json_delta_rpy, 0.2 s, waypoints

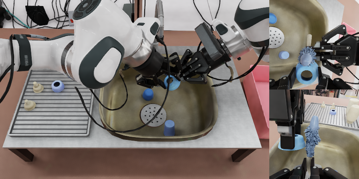R 443 -121 288, -18 76 -62, 96 27 5, 12. L 402 -96 326, 11 -57 -81, 17 -79 58, 48. Camera -1 7 873, 56 1 -83, 2 -100 0

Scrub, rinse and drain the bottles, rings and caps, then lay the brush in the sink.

{"right": {"position": {"x": 10.3, "y": -28.5, "z": -43.7}, "rotation": {"roll": -0.9, "pitch": -1.6, "yaw": 2.8}, "grip": 0.00}, "left": {"position": {"x": -1.8, "y": 0.0, "z": 0.1}, "rotation": {"roll": -0.1, "pitch": 0.1, "yaw": 0.1}, "grip": 0.09}}
